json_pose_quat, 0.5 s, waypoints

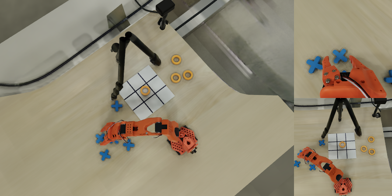R 196 245 40, 41 48 -77, 77 -64 1, 44. Camera -36 199 1166, 21 -16 -96, -62 -78 0
{"arm": {"position": [0.196, 0.245, 0.040], "rotation": [0.140, -0.853, -0.398, -0.306], "gripper": 0.044}}

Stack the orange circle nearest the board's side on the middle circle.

{"arm": {"position": [0.192, 0.062, 0.038], "rotation": [0.055, -0.931, -0.142, -0.333], "gripper": 0.045}}
